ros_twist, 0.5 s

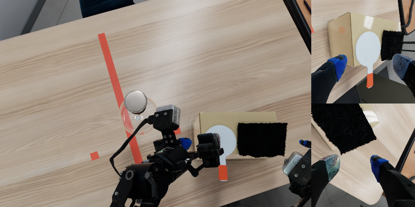R 152 -325 136, 70 2 -71, 53 -69 50, 41. L 231 -146 152, 28 -69 -66, -26 -72 64, 63. Camera 132 -14 817, 29 -9 -95, -29 -96 0

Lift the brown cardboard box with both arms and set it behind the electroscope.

right_twist: {linear: {x: -0.002, y: -0.003, z: -0.036}, angular: {x: 0.00, y: -0.01, z: 0.00}}
right_gripper: {position: 0.040}
left_twist: {linear: {x: 0.002, y: -0.002, z: -0.019}, angular: {x: 0.00, y: 0.00, z: 0.01}}
left_gripper: {position: 0.062}
